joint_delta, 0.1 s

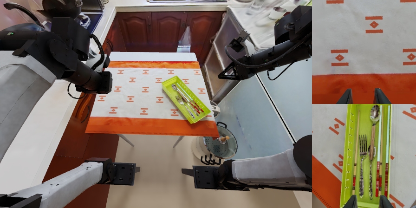R joints -14 95 96 -79 -35 -42, 342 -214 245, 30 51 -80, 58 -77 -27, 17. L joints 0 74 76 -69 0 0, 285 230 224, 39 0 -92, 0 -100 0, 18. Camera 31 26 558, 49 3 -87, 4 -100 -2

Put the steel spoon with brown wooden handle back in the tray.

done
